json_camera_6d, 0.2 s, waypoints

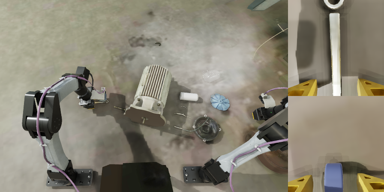R 628 106 925, -3 26 96, 100 -6 5, 40. L -286 35 957, 13 44 89, 7 89 -45, 37. Camera 886, 1 -45 -89
{"right": {"position": [0.628, 0.106, 0.925], "rotation": [-0.066, -0.964, 0.258, 0.997, -0.055, 0.049], "gripper": 0.040}, "left": {"position": [-0.286, 0.035, 0.957], "rotation": [0.990, -0.115, -0.084, 0.065, 0.891, -0.449], "gripper": 0.037}}

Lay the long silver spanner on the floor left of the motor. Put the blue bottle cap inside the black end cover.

{"right": {"position": [0.629, 0.106, 0.924], "rotation": [-0.066, -0.964, 0.256, 0.997, -0.054, 0.054], "gripper": 0.034}, "left": {"position": [-0.285, 0.037, 0.959], "rotation": [0.987, -0.136, -0.080, 0.087, 0.891, -0.446], "gripper": 0.031}}
